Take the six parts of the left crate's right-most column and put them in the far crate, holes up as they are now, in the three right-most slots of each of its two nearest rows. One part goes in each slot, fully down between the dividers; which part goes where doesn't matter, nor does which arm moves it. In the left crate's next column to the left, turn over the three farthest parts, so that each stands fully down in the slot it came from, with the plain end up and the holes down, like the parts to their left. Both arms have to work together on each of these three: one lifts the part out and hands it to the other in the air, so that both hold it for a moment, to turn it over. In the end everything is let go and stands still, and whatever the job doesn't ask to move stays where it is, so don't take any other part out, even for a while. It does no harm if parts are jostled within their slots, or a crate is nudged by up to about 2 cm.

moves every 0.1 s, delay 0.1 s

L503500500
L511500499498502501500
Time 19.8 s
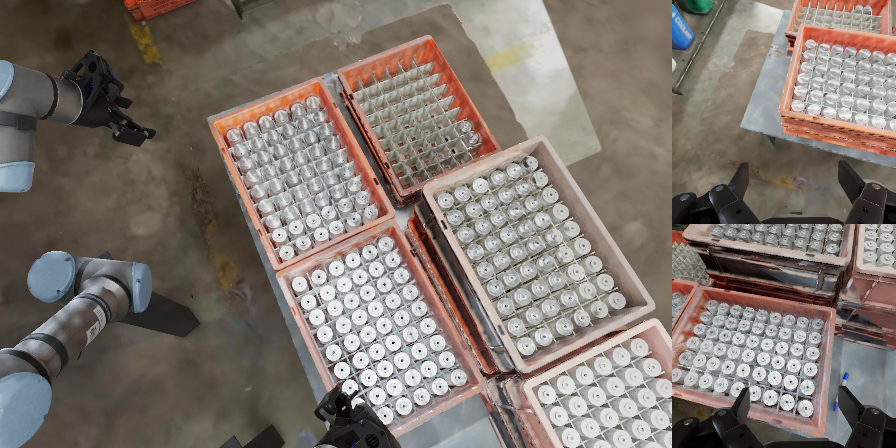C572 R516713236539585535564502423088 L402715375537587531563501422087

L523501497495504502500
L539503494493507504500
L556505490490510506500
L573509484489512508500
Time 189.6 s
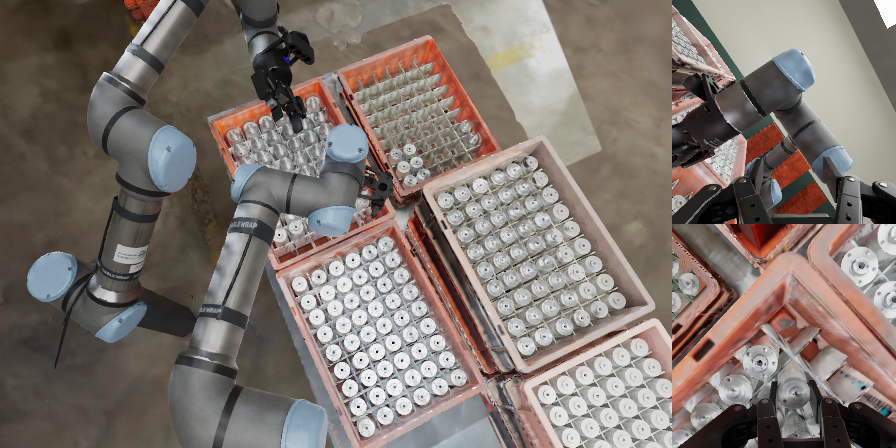C572 R506767348501600499467499405035 L477709368528486405445417496062

R500500500500500500490
hold
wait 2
R500500501500500500514
R500500500500500500506
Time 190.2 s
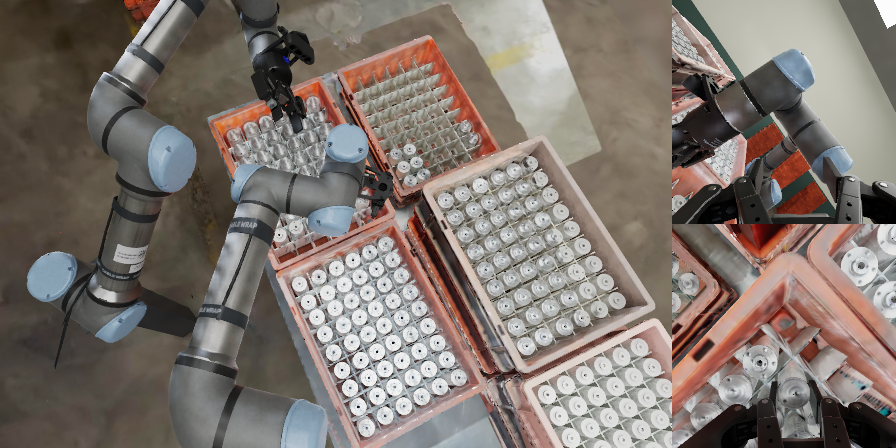C572 R506767348501600499467499405035 L477709368528486405445417496062

R500500500500500500507
R500500500500500500507
R500497500500500500507
R500495500
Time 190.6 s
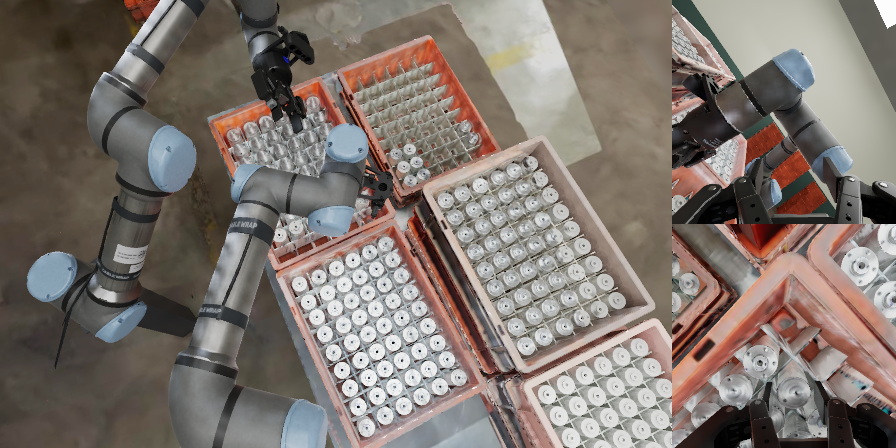C572 R506767348501600499467499405043 L477709368528486405445417496062

R500488500
R500481500
R494479497
R487478493
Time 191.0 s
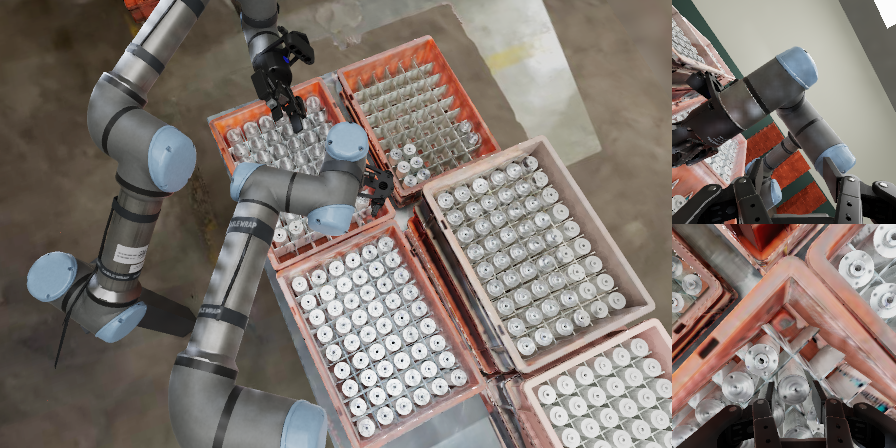C572 R506765348502600499467499405041 L477709368528486405445417496062

R481479490501500501500
R477480488
R475482486
R474482486
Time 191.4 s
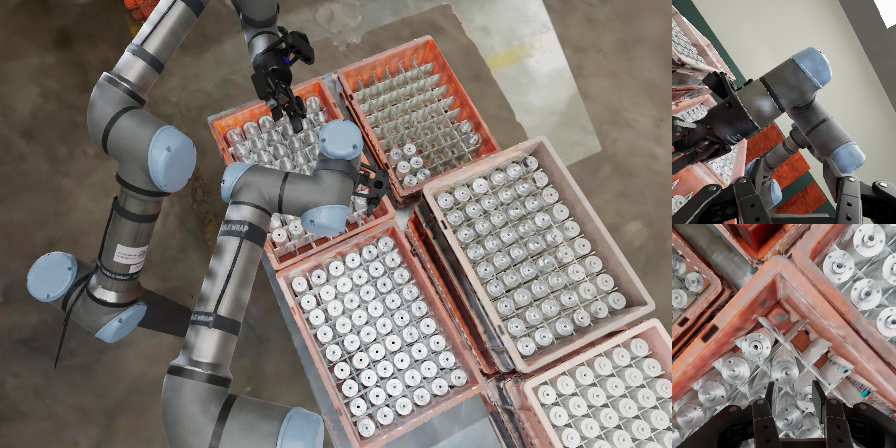C572 R502759346501600500467500405041 L477709368528486405445417496062

R480487489
R486491492
R492496495
R496498497
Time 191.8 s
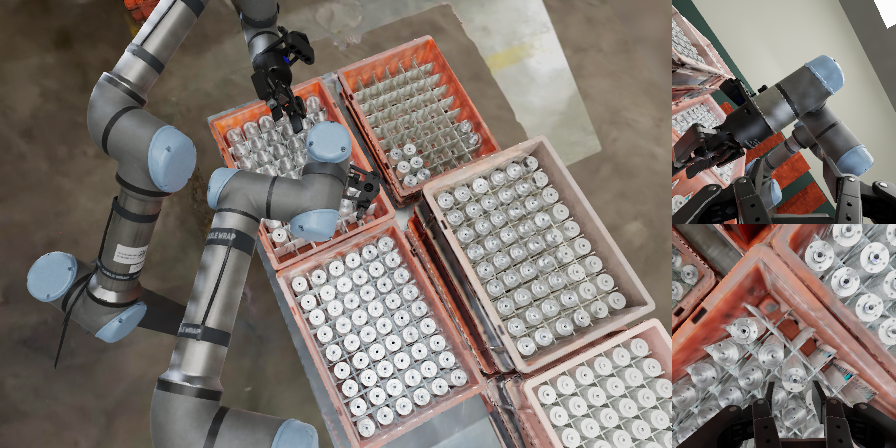C572 R497756343501600500467500405041 L477709368528486405445417496062

R498500498
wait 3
R498505499500502501500
R497508499500503501500
R497510499500504501500
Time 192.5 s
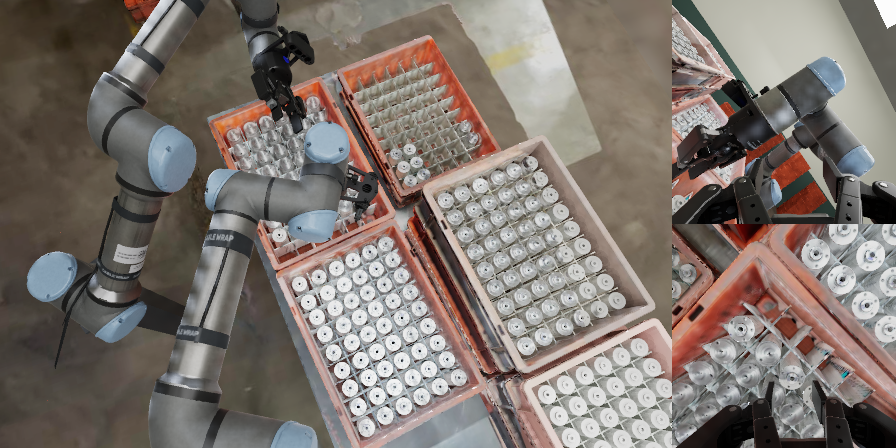C572 R496756343501600500467500406041 L477709368528486405445417496062

R498512500500504500500
R498514500
R499512500
R500513500
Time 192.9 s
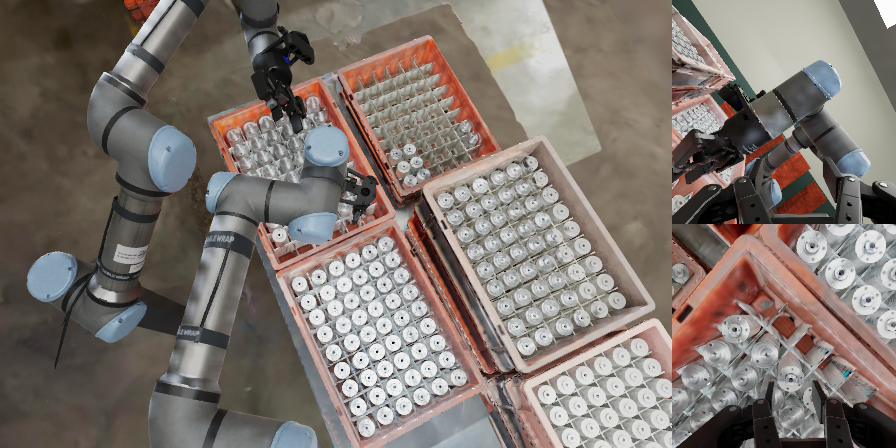C572 R496758342500600500464500407041 L477709368528486405445417496062

R500512500
R500512500
R500512500
R500512500
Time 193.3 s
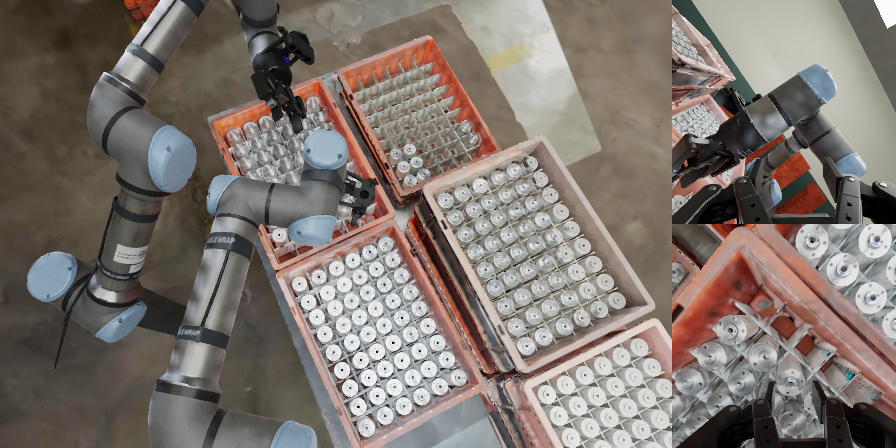C572 R496761342500600500464500407041 L477709368528486405445417496062

R500511501
R500511501
R500511501
R500510501
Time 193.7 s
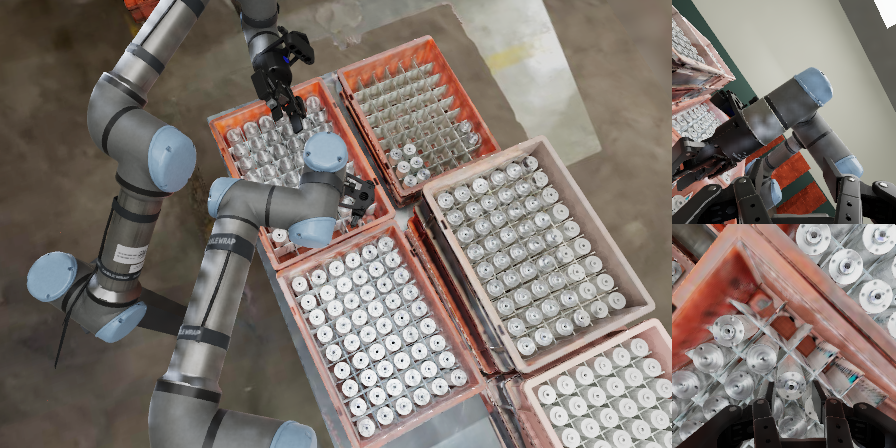C572 R495763342500600500464500407041 L477709368528486405445417496062

R501509500
R501508500
R501508500
R501508500
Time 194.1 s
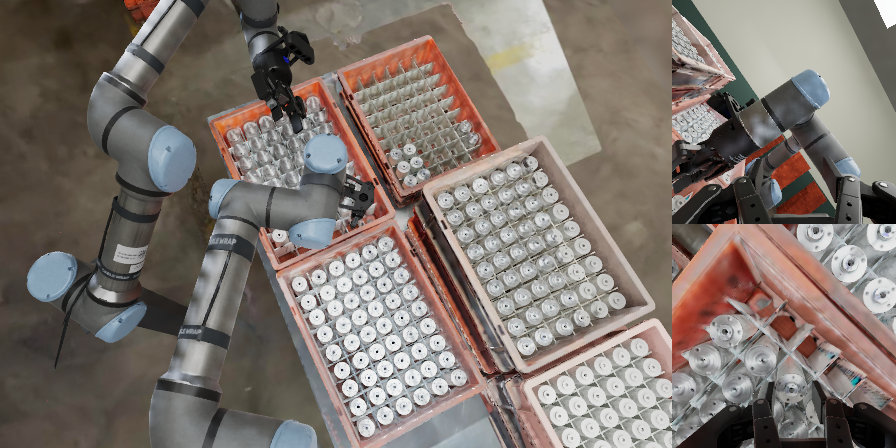C572 R495765342500600500464500407041 L477709368528486405445417496062

R501508500
R501508500
R501507501
R501506501
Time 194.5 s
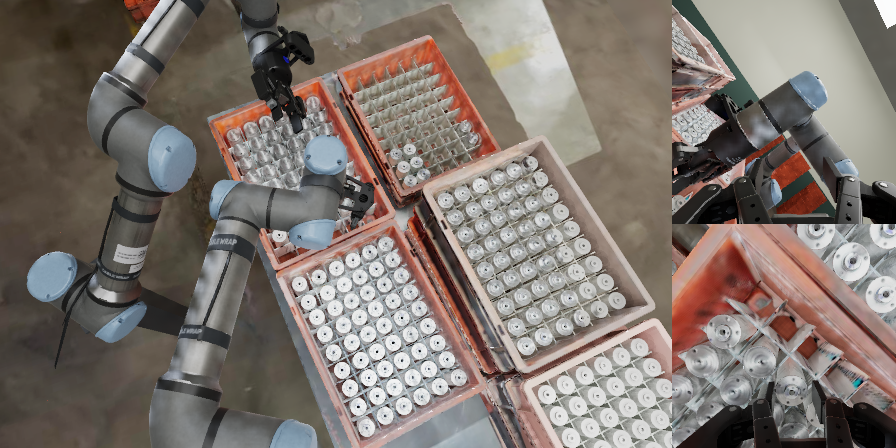C572 R495766342500600500464500407041 L477709368528486405445417496062

R501506501
R501506500
R501507500
R501507500
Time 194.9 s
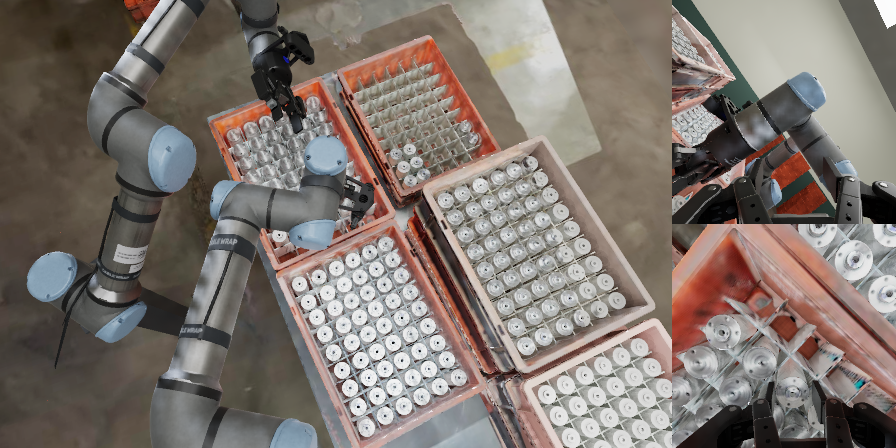C572 R495767343500600500464500407041 L477709368528486405445417496062

R501507500
R501507500
R501506500
R501506500
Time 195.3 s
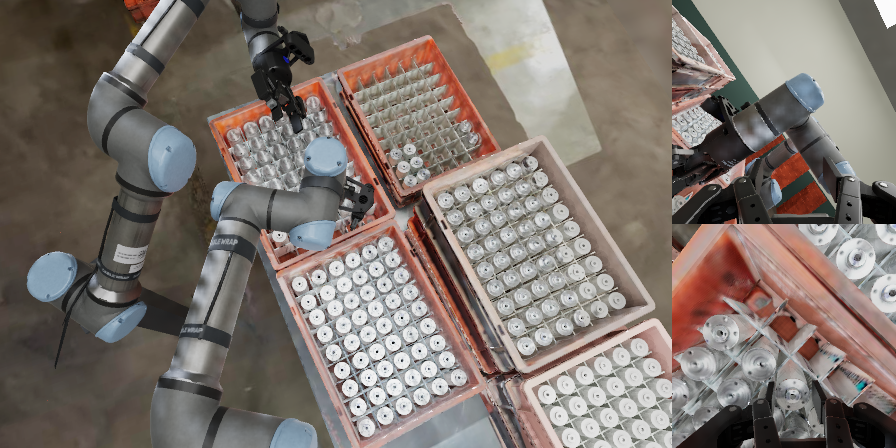C572 R495768343500600500464500407041 L477709368528486405445417496062

R501505500
R501504500
R501503500
R501503500
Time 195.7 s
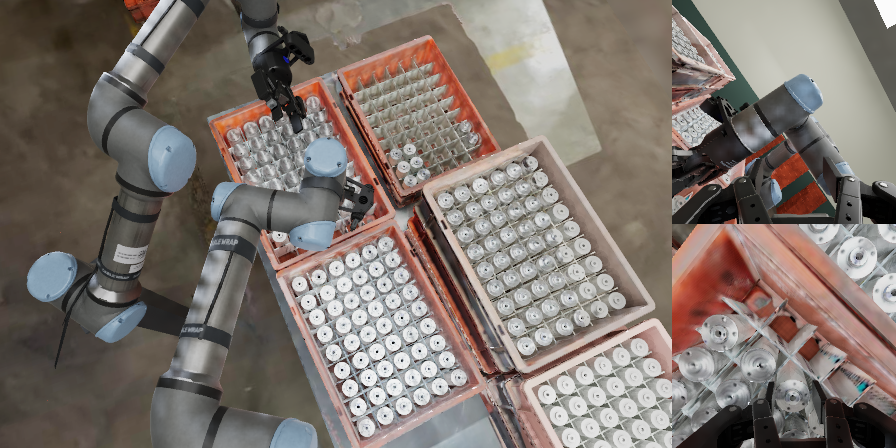C572 R495768342500600500464500407041 L477709368528486405445417496062

R501503500
R500502500
hold
hold
hold
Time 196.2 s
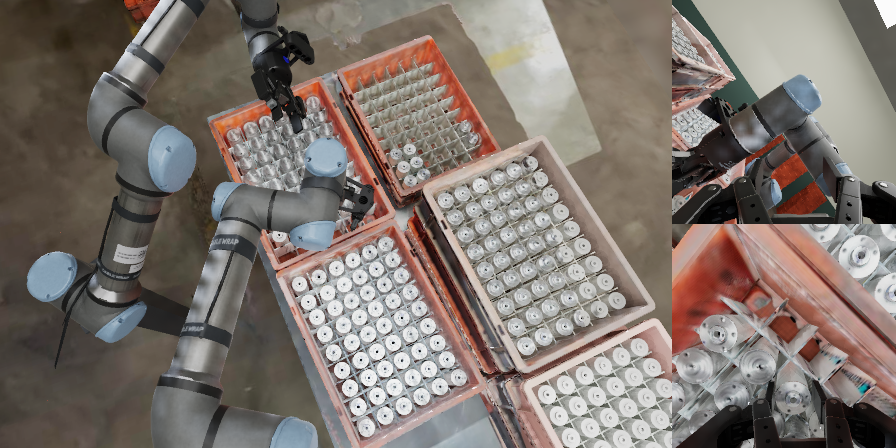C572 R496769343500600500464500407041 L477709368528486405445417496062

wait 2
R500499500500500500460
R500500500500500500460
R500500500500500500460
R500499500
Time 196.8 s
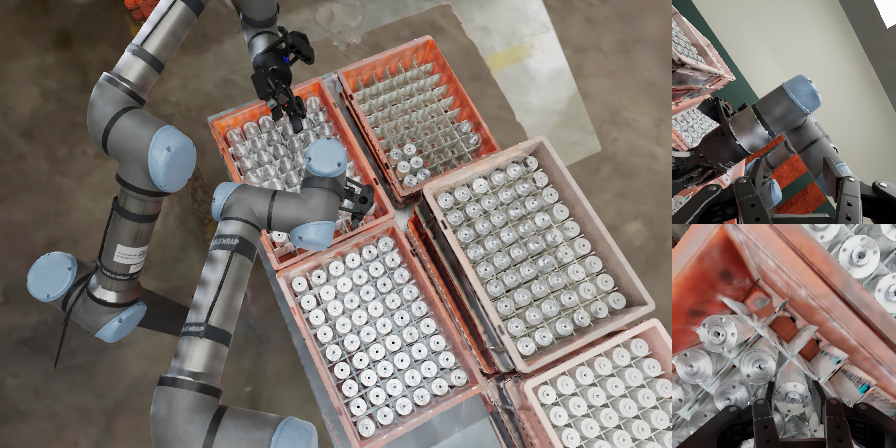C572 R496769342500600500464500407038 L477709368528486405445417496062

R500496500500500500465
R500492500500500500465
R500480500500500500465
R500468501
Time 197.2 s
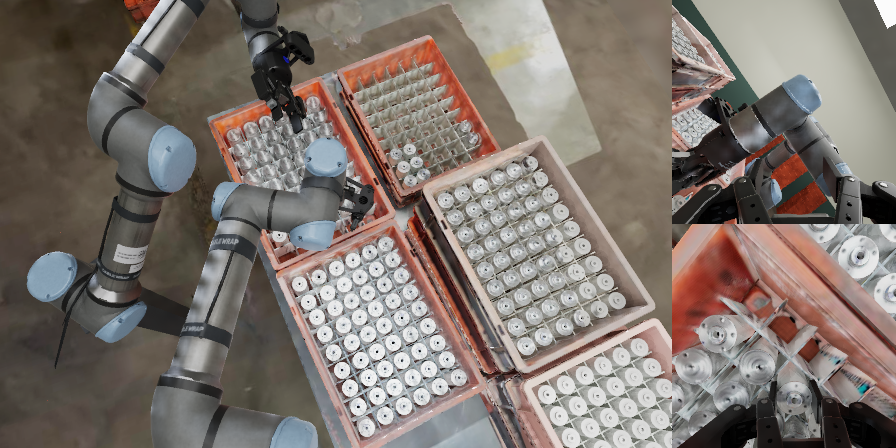C572 R496769342500600499464500407035 L477709368528486405445417496062

R500452501
R500438501
R500429500
R500424500
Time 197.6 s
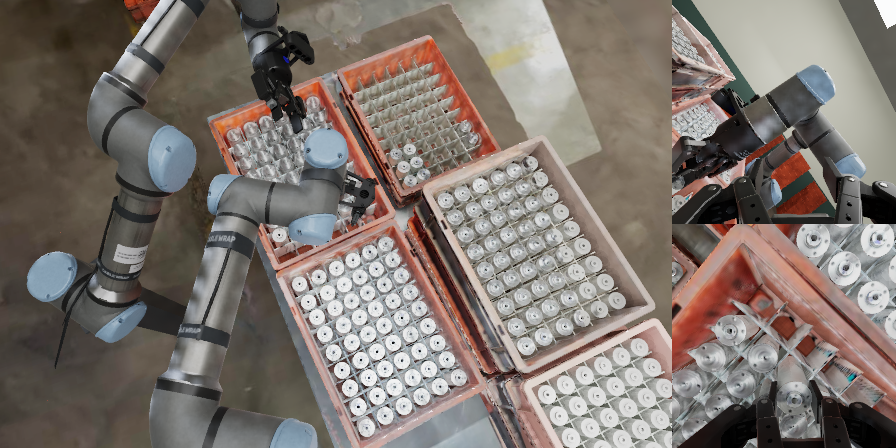C572 R496760343500600499464499407035 L477709368528486405445417496062

R498433497509500503490
R497443495517500505490
R495453492524500507490
R494460491529499508490
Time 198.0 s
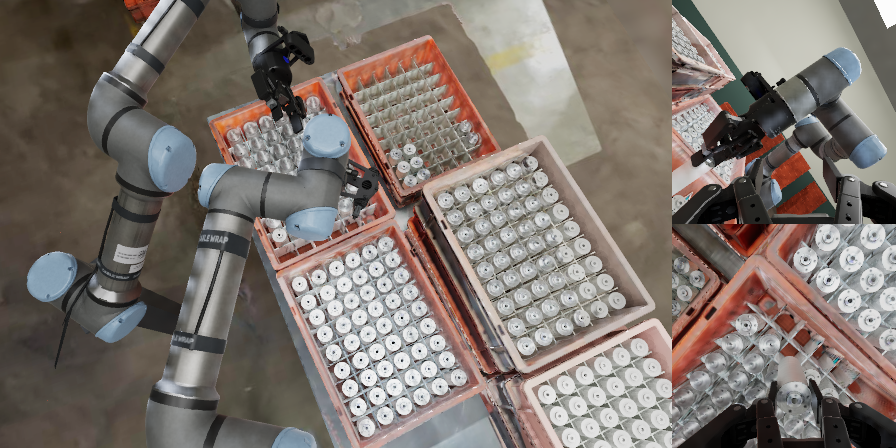C572 R495744342498600505463504407035 L477709368528486405445417496062

R494463490531499509490
R494465489532499509490
R494465489533500509490
R493465488533500509490
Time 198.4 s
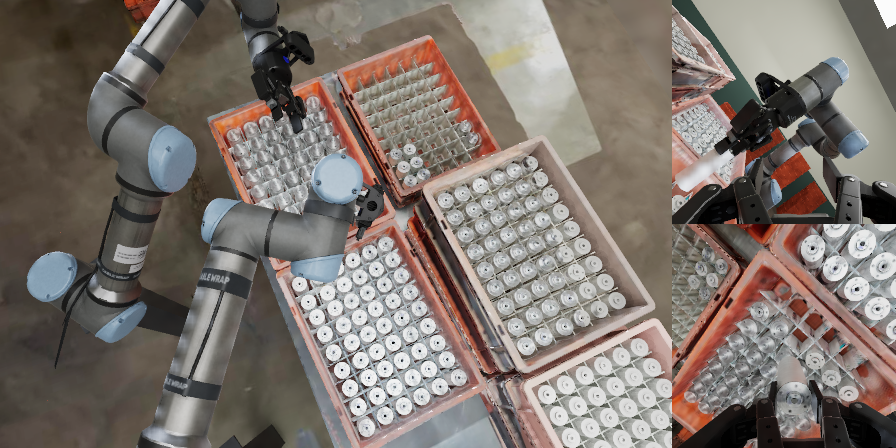C572 R494736340491595529463524410035 L477709368528486405445417496062

R493465488533500509490
R493465488533500509490
R493464488533500509490
R493464488534500509490
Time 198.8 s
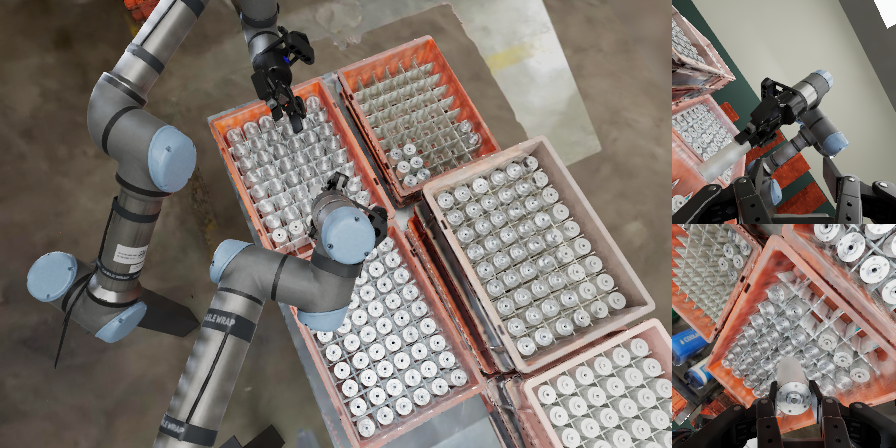C572 R492728338484583554460544420035 L477709368528486405445417496062

R493464487534500509490
R493464487534500509490
R493464486533499509490
R493464486533499509490
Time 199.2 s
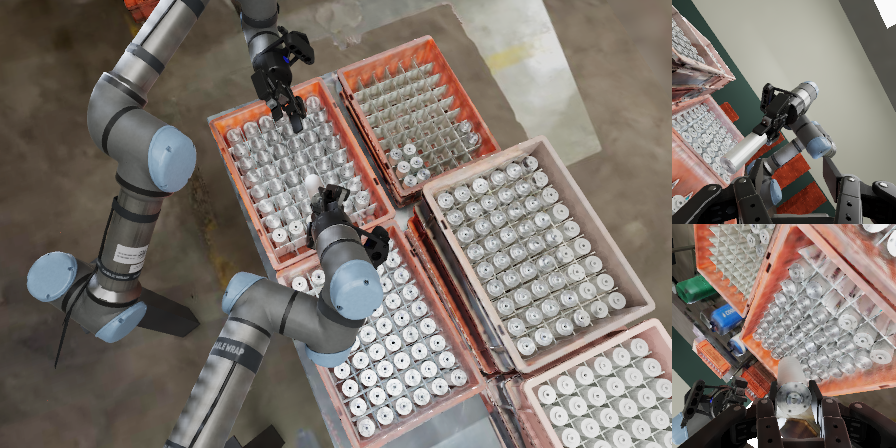C572 R491720336479563574455561435035 L477709368528486405445417496062

R493464486533499509490
R493464486533500509490
R493465486533500509490
R493467485533500509490
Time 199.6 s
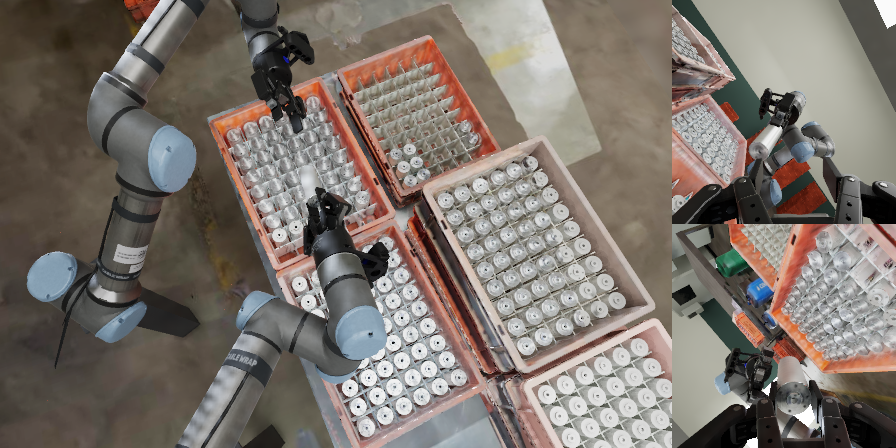C572 R489712333474539589450573454035 L477709368528486405445417496062

R495475488525499507490
R496483491517499505490
R498490494509499503490
R499495496505500501490
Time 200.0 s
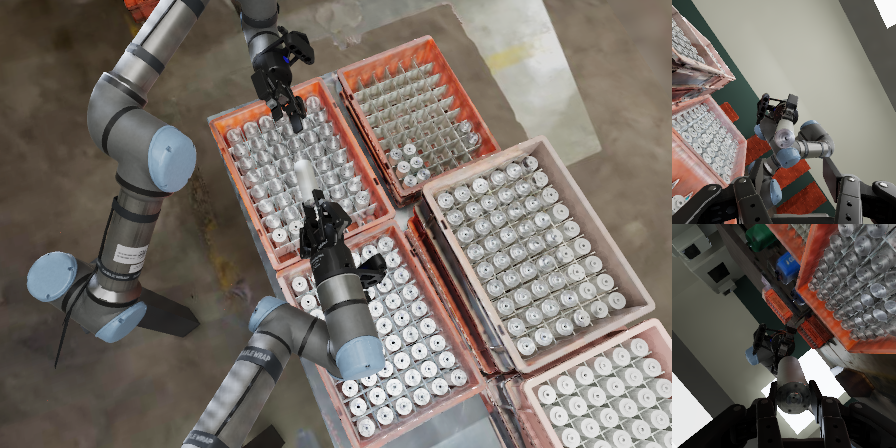C572 R488705330473517595445578470035 L477709368528486405445417496062

R500497498
hold
hold
hold
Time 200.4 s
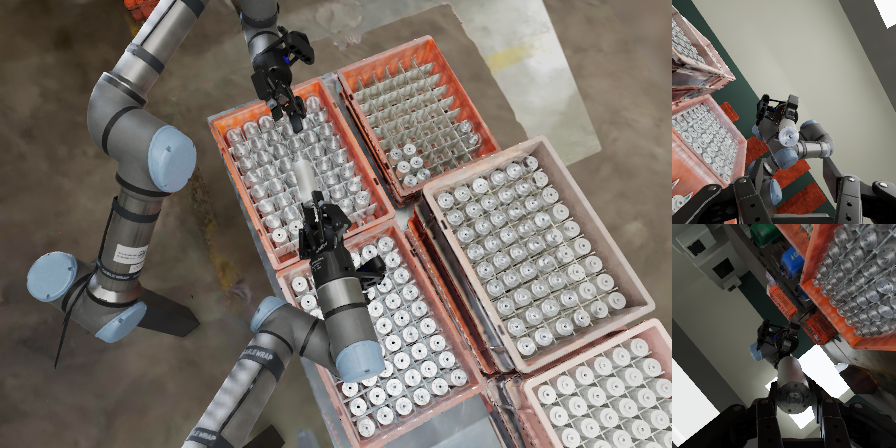C572 R488705330472514595445579473035 L477709368528486405445417496062

hold
L506497486
L518492454
L527487422
L528487412500500501500
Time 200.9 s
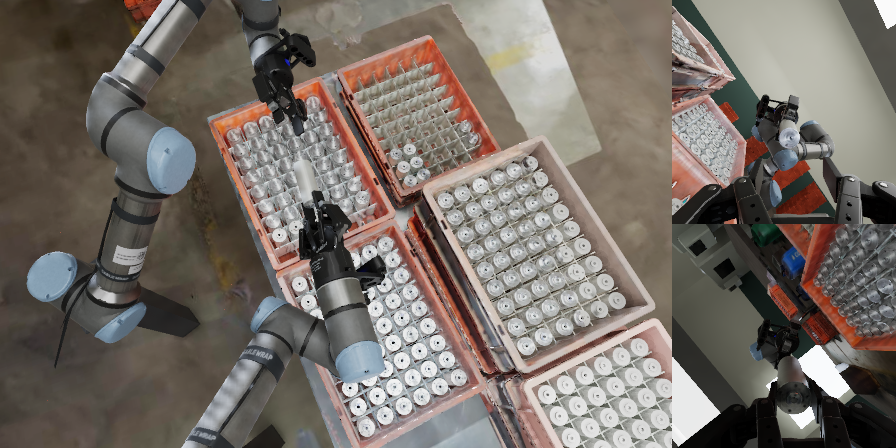C572 R488704330473514595445579473035 L478709364528486405445417496062

L521490429
L513494452
L506497473
L503499487
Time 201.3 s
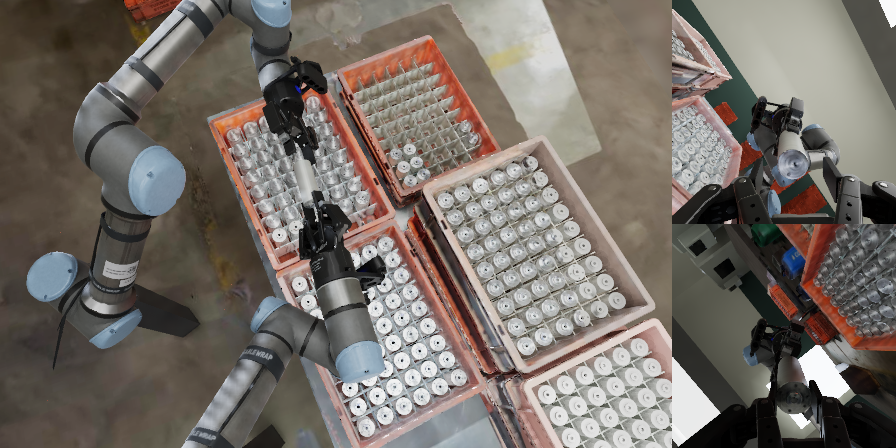C572 R488704330473514595445579473035 L484706347528486405446416496062

L501499494
L500500497
hold
hold
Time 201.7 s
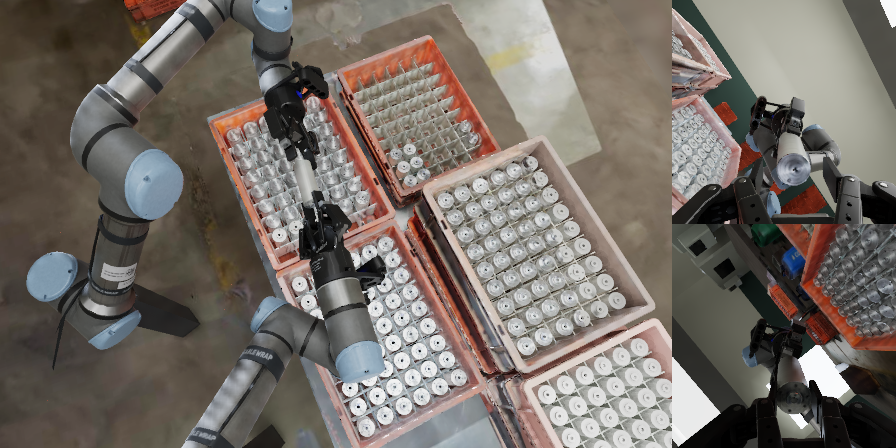C572 R488704330473514595445579473035 L484706345528486405446416497062

hold
L500500499500500500460
L500500500500500500460
L500500500500500500460
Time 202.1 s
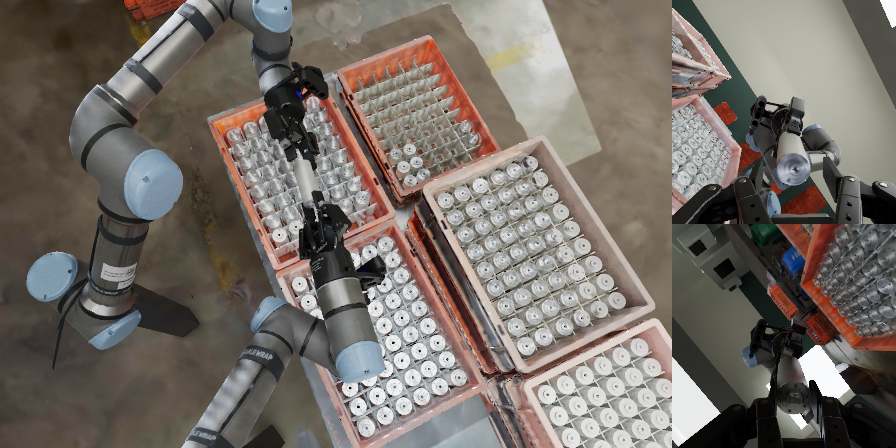C572 R488704330473514595445579473035 L484706345528486405446416496062

hold
L500500500500500500460
L500500500500500500466
L500500500500500500466
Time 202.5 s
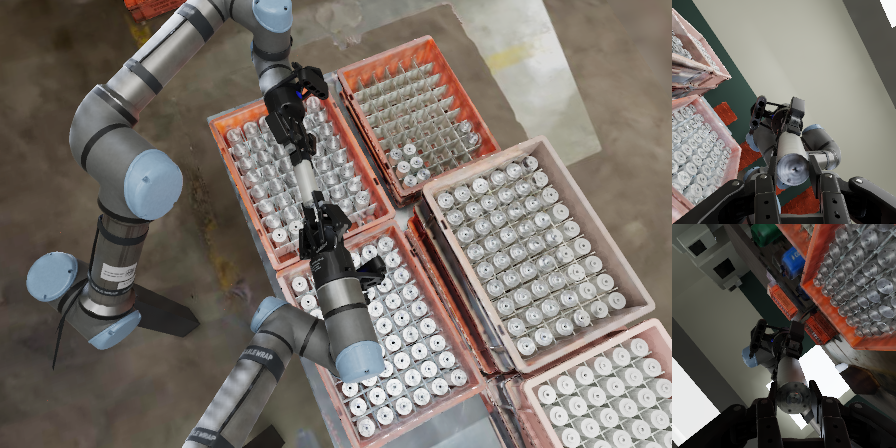C572 R488704330473514595445579473035 L484706345528486405446416496034

L500500500500500500466
hold
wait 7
R500500500500500500527
R500500500500500500527
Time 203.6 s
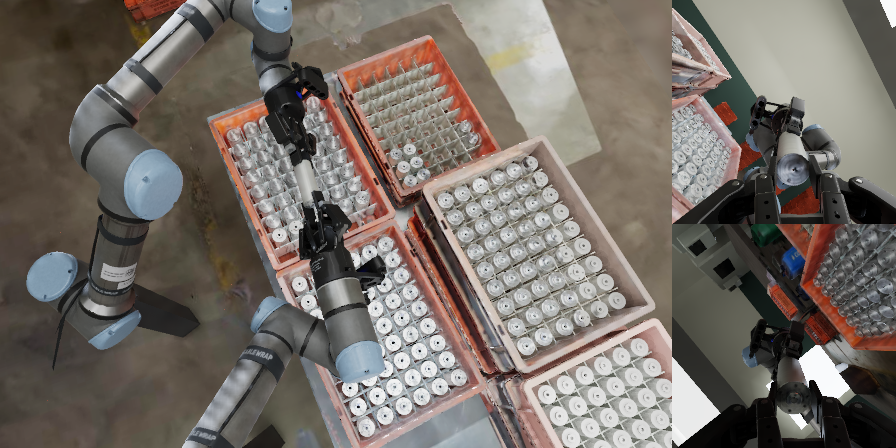C572 R488704330473514595445579473035 L484706345528486405446416496034

R500500500500500500527
R500500499500500500527
R501499495500500500527
R502499491500500500511
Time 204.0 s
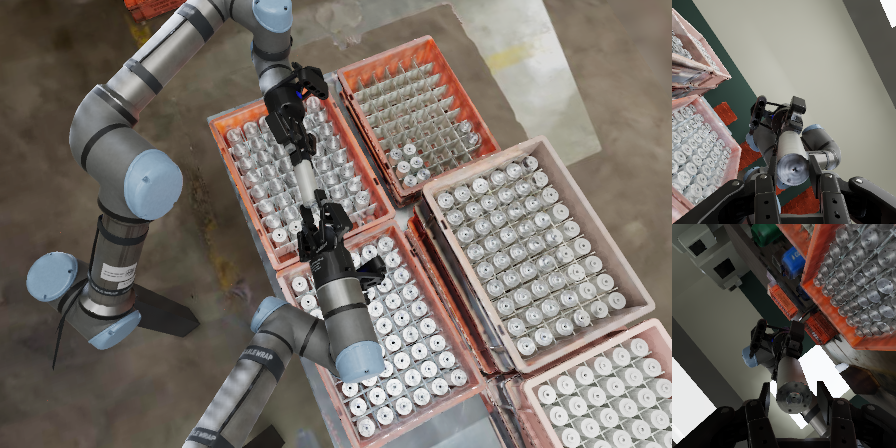C572 R488704330473513595445579473056 L484706345528486405446416496034

R504498485
R505499482
R507499480498502499500 L503506499508500502490
R509499480497504497500 L505512498516500504490
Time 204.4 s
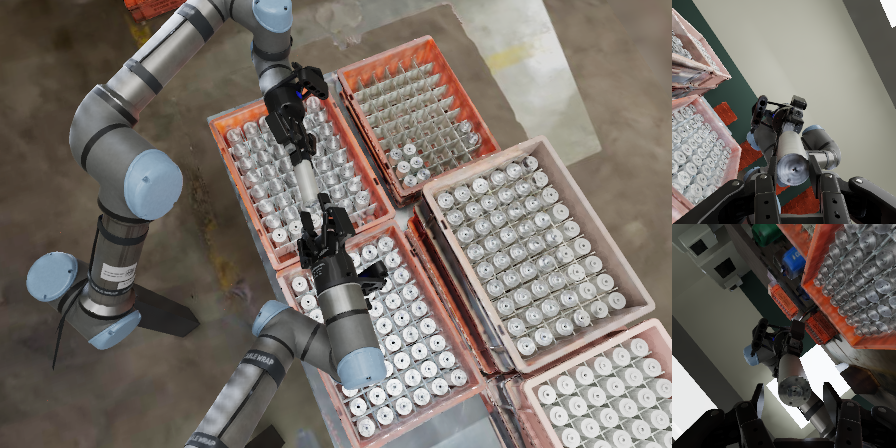C572 R489704327473513595445579473062 L484706345528486405446416496034

R510499480496505495500 L507518497523500506490
R511499480496507494500 L508521497528500508490
R511499481496507493500 L509523497531500509490
R512498481496508493500 L509523498532500509490
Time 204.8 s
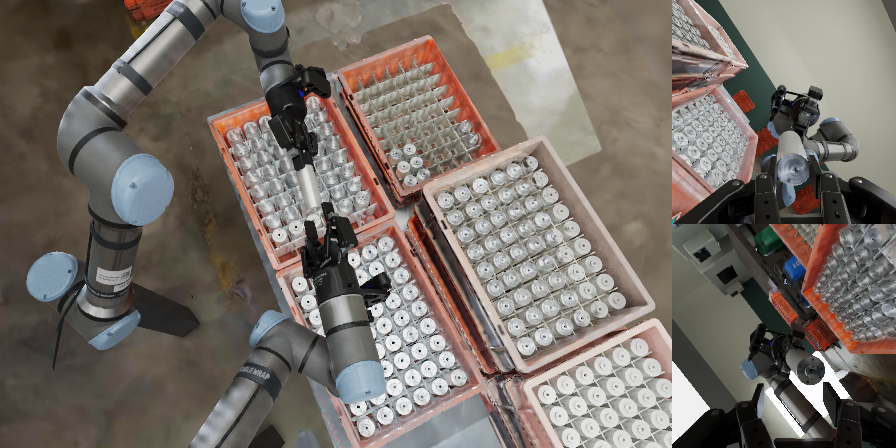C572 R491703322477516596447580473062 L485710344527503404450415483034

R512498481496508493500 L509524498532500509490
R512498480496508493500 L509524498532499509490
R512499480495508493500 L509524499532499509490
R512499480495508493500 L509524499533499509490
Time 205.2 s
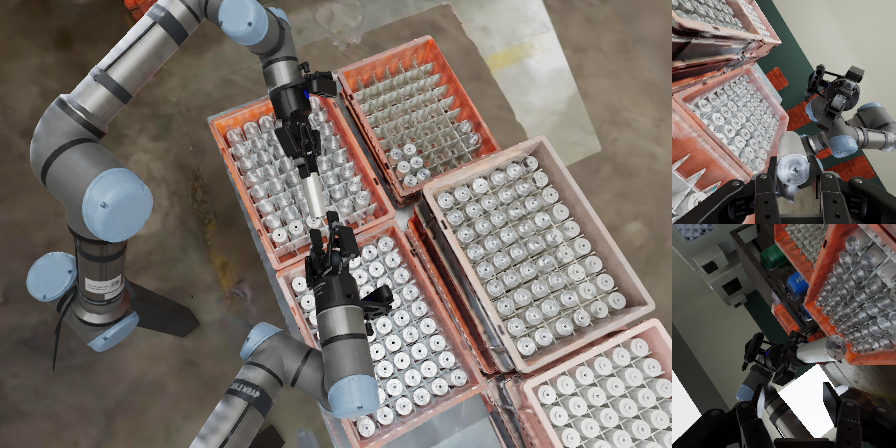C572 R494702318484520597450583474062 L487716343526531408456419461034

R512499480495509493500 L509524499533499509490
R512499481495509493500 L509524499533499509490
R512499481496509493500 L509524499533499509490
R511499481496508493500 L509524499533499509490
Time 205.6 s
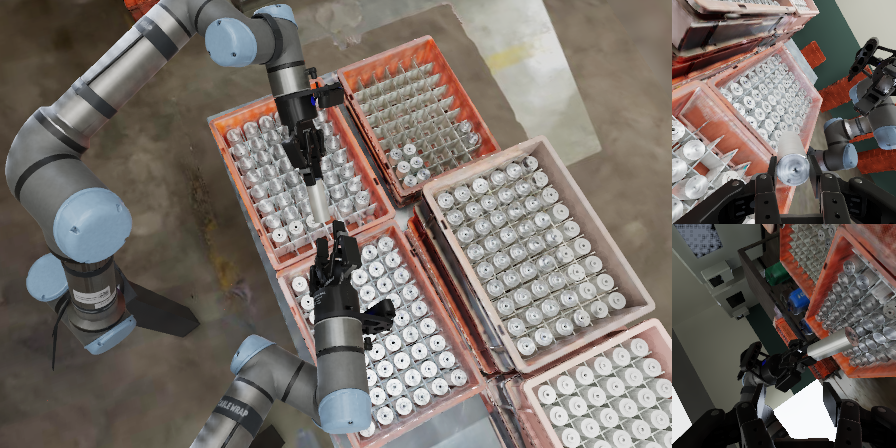C572 R497701313493525597453585475062 L489722343522556420462430440034

R508500486497506495500 L509524499533500509490
R505501490497504496500 L509524500533500509490
R503501494498502498500 L509523500533500509490
R501502497 L509522500532500508490
